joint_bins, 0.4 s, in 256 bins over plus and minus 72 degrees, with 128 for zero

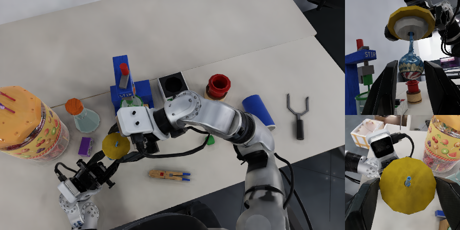R joints -71 -40 19 -20 52 65 45, 253 41 217, 2 90 -43, 100 -1 3, 58. L joints -18 19 -8 14 -50 -37 -74, 254 63 166, 22 -77 61, -90 -39 -17, 26. Camera 90 -20 680, 37 -14 -92, -35 -94 0

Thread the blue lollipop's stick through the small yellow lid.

128 128 128 128 128 128 128 146 128 128 128 128 128 128 128 43
